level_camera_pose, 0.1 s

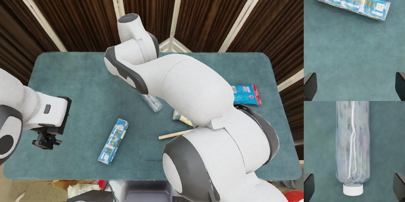R -40 730 393, 10 98 -18, -80 -3 -60, 85. L -285 541 122, 0 100 -2, -7 -2 -100, 85. Camera 847, 1 93 37, 100 -1 0
R490683348510598482420497440085 L429635280500600498493498400085

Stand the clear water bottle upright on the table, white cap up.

R490686349512598483419499441085
